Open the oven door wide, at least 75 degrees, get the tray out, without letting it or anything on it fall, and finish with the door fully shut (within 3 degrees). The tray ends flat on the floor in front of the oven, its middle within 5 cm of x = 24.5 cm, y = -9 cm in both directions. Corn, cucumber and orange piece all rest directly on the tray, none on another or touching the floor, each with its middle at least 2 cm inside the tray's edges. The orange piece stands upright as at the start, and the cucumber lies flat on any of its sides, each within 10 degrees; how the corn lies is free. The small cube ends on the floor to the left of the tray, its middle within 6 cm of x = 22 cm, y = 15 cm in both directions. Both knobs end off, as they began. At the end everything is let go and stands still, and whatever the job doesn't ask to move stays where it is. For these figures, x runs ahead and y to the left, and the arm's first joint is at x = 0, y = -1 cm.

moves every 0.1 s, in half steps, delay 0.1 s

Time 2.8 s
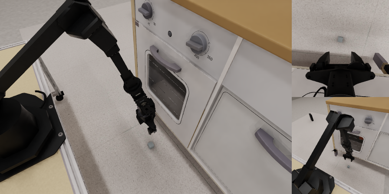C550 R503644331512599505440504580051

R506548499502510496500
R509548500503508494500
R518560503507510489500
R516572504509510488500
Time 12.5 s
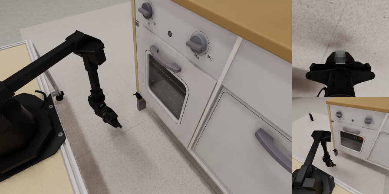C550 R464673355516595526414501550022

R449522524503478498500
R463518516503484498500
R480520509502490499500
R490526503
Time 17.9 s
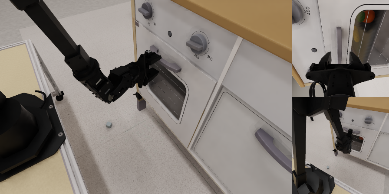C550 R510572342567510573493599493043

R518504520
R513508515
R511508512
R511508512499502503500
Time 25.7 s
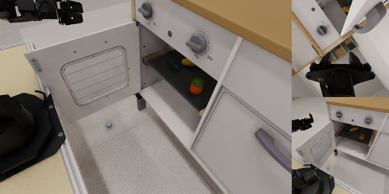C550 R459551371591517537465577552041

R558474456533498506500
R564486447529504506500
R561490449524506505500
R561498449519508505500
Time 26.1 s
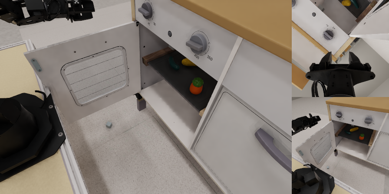C550 R470547363590512542461564566041

R563506448517512506500
R567512444517514506500
R545508463512510505500
R545516465507510508515
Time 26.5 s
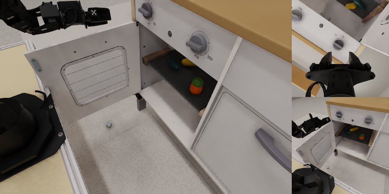C550 R480549356591511539462556574041

R550526467510510510515
R563536457510514513509
R546530467503510510500
R546532472504510511500
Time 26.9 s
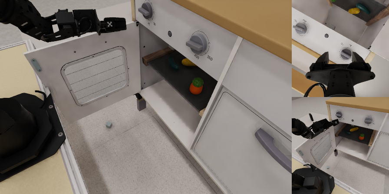C550 R490553350593514535463548580056

R554540474509510516500
R566548470509512520500
R544530477507510512500
R539534480507508512500
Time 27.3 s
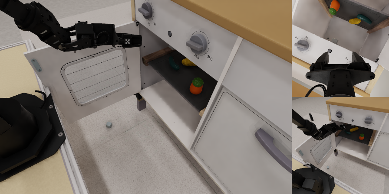C550 R498560346592523531462540583056

R545546486510506517500
R557558479507508521500
R540540482505508513500
R539540480506508515500
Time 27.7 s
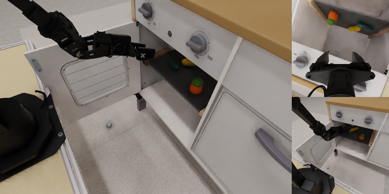C550 R506569344590531531460532586056

R546548483511506519500
R554558478512508521500
R538540478508508514500
R537540481508506514500
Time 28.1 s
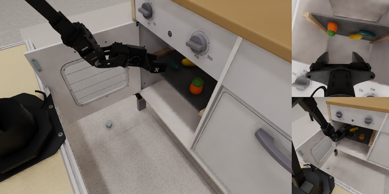C550 R514577342587538531459521589056

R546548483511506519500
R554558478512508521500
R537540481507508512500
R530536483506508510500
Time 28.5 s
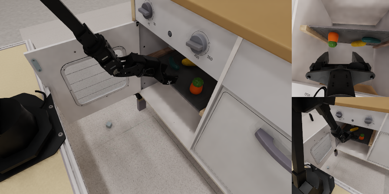C550 R522585340583545532459511591056

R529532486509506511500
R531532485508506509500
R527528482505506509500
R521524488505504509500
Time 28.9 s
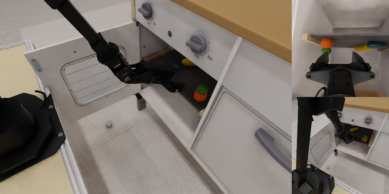C550 R526590339581549532460505592056

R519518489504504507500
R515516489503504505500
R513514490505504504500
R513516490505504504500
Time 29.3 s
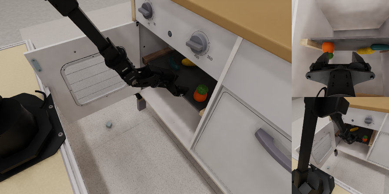C550 R529593339580551533461502592056

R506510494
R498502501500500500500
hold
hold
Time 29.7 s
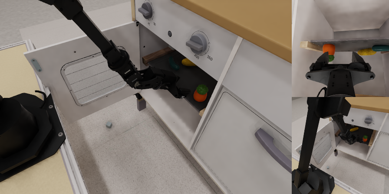C550 R530594339580551533461501592056

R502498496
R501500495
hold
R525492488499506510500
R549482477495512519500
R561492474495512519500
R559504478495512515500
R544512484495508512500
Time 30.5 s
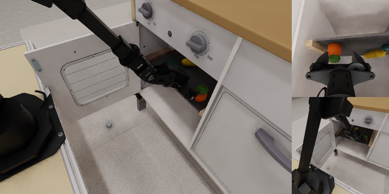C550 R539593336574562526466500594056

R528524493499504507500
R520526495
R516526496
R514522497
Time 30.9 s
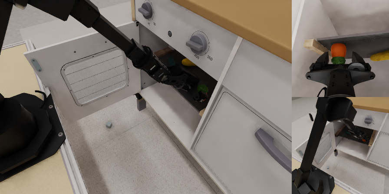C550 R543597336572565525467501594056

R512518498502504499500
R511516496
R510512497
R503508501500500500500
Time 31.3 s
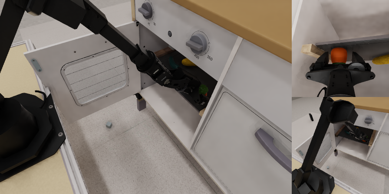C550 R544600336572565524468500595056

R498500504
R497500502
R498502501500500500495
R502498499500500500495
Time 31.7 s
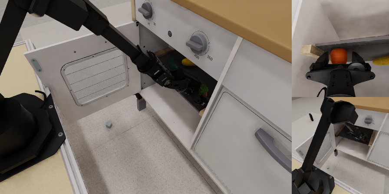C550 R545600336572565524468500595054

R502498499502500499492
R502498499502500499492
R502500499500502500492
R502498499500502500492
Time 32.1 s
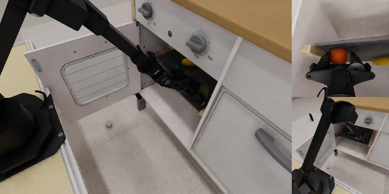C550 R545600336572565524468500595043

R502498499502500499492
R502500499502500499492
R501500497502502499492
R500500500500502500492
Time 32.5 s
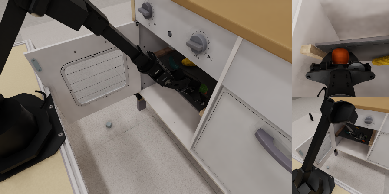C550 R545600336572565525467501594037

R502500499502502499495
R502498499502500499506
hold
hold
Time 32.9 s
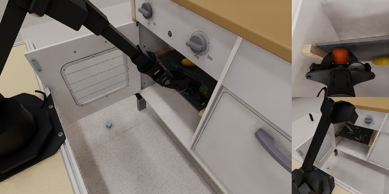C550 R545600336572565524467501594036

hold
hold
hold
R474486492501502497500
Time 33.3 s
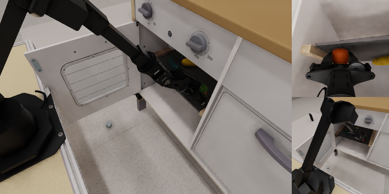C550 R545600336572565525467500594036

R450472485501500495500
R446474482501500495500
R450486480501500497500
R440506476499500503500
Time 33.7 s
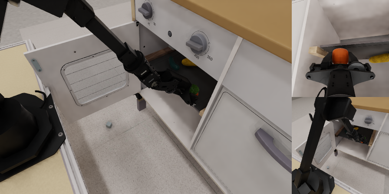C550 R535598333574563525468500595036

R432520474497500506500
R457512485
R476528491499502505500
R482552489496502509500
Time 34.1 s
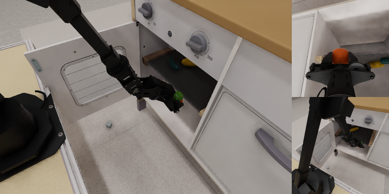C550 R526601330572565524468500595036

R476568486495502515500
R476562486496502514500
R495562491498502508500
R511570499497502506500
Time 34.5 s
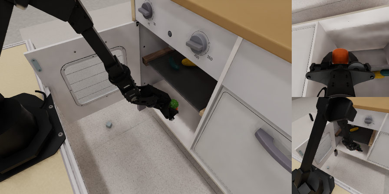C550 R522612328567571523468500595036

R515582498498502508500
R510552497
R519544505500500500500
R536548514501500495500
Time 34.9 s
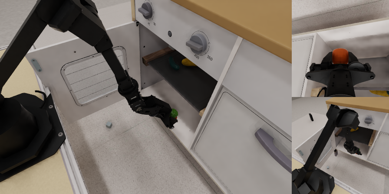C550 R526623329565573522468500595036

R543560519501500495500
R522544510
R524540514501498495500
R535540517502498492500
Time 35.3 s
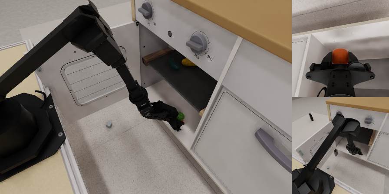C550 R533631332568569523468500595036

R536542519502500492500
R525536516501500495500
R516532512
R509530511
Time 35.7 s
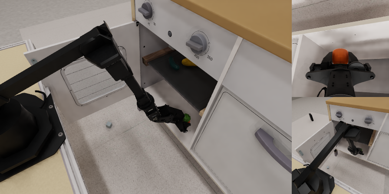C550 R540637334572565524468500595036

R506528506
R503526505
R502522503
R500520504
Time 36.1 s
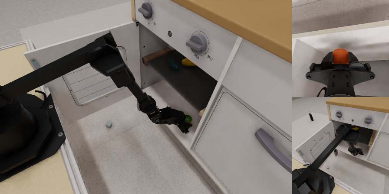C550 R541641335572564525467500595036

R500518504499498503500
R499510498
R499504494498502501500
R499500494500502500520
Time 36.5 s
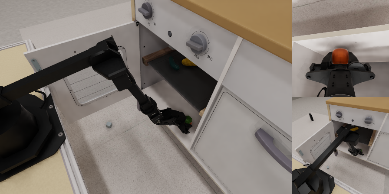C550 R542642336572564525467501594036

R498502497500502500520
R499502498498500501513
hold
hold
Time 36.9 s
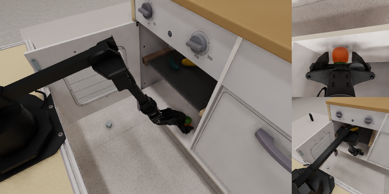C550 R542642336572565525467500594055

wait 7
R476462498498504501500
R449424495497504502500
R437424503495500503500
R444436518496496500500
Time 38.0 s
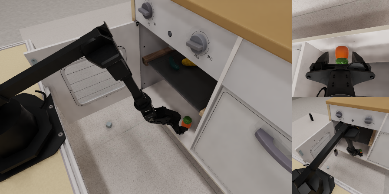C550 R534634333571567521470502595055

R436456521494494501500
R457474513497496502500
R450460522495492499500
R427444530491490496500
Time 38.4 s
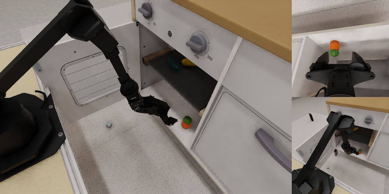C550 R524628335569570520468505595055

R425416545493486488500
R440398557498484480500
R461388552504488475500
R471386551505490472500
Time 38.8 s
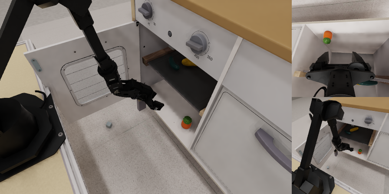C550 R511610344574563523462512592055

R493390564508496470500
R512396578513500467500
R531440574510506478500
R544476569509512488500
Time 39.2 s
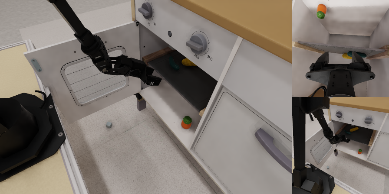C550 R511594353584548525465514593055

R549496557508514493500
R548516551508512498500
R551518549509512500500
R548520544507512501500
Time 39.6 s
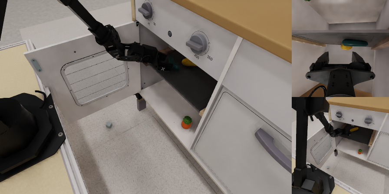C550 R524591365590541517477509597055

R527514526504506500500
R520514523505504501500
R521512525505504501500
R524512526505504501500
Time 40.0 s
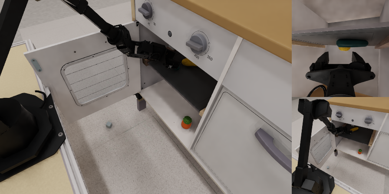C550 R530593370591539514483504598055

R516512521505504501500
R514510517
R512510514501502502500
R510510513503502501500
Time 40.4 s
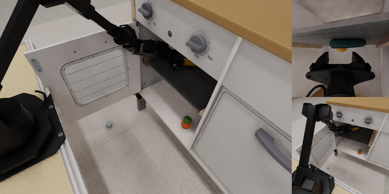C550 R534594373591539513486501599055

R507508512
R504506502501502502500
R503502494500502500500
hold
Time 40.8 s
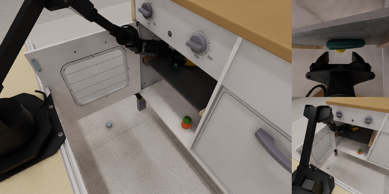C550 R535594374591539512487500599055

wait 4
R523512503
R540520502
R540524502
R538522494
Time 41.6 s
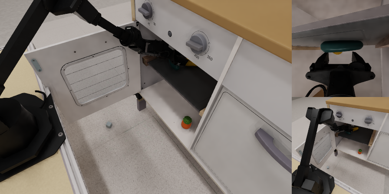C550 R539597377591538514485500599055

R534518495
R525516495
R519514496
R518510495
